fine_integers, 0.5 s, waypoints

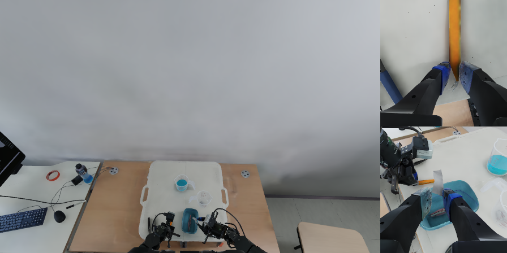R 242 -54 173, 44 83 -34, 88 -47 1, 11. L 239 106 13, 34 -10 -93, -31 -95 0, 11. Camera -88 14 1238, 70 -1 -72, 1 -100 3
24174,-5364,17330,-18669,-11262,-13156,1125,23938,10649,1261,30035,-4710,5515,1130

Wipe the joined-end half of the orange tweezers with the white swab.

24178,-5370,17329,-18675,-11262,-13147,0,23840,10760,1208,30096,-4721,5401,2960
